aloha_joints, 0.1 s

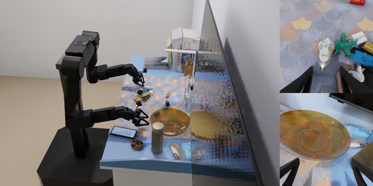R joints 3 11 4 -106 4 3 32, 449 -230 101, 94 1 -33, 10 -96 27, 99. L joints -6 -14 6 110 16 -1 -67, 378 289 46, 61 -1 -79, -1 -100 0, 49. Camera 534 -1550 1217, -8 82 -56, 100 10 0
[-0.097, -0.247, 0.102, 1.913, 0.272, -0.016, -1.172, 0.49, 0.052, 0.188, 0.061, -1.847, 0.078, 0.051, 0.556, 0.99]

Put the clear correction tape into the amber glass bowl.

[-0.097, -0.278, 0.105, 1.888, 0.320, -0.063, -1.149, 0.49, 0.052, 0.188, 0.061, -1.847, 0.078, 0.051, 0.556, 0.99]
